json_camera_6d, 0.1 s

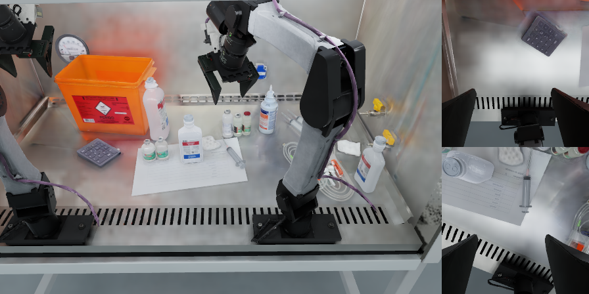R 19 -138 831, -21 42 88, 89 -30 35, 78. L -484 -196 807, 0 38 92, 100 0 0, 87. Camera 681, -1 -76 -64
{"right": {"position": [0.019, -0.138, 0.831], "rotation": [-0.411, -0.856, 0.313, 0.888, -0.298, 0.351], "gripper": 0.078}, "left": {"position": [-0.484, -0.196, 0.807], "rotation": [-0.003, -0.924, 0.383, 1.000, -0.001, 0.005], "gripper": 0.087}}

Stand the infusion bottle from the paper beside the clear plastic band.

{"right": {"position": [-0.006, -0.128, 0.836], "rotation": [-0.447, -0.841, 0.305, 0.869, -0.327, 0.373], "gripper": 0.067}, "left": {"position": [-0.484, -0.196, 0.807], "rotation": [-0.003, -0.924, 0.383, 1.000, -0.001, 0.005], "gripper": 0.087}}
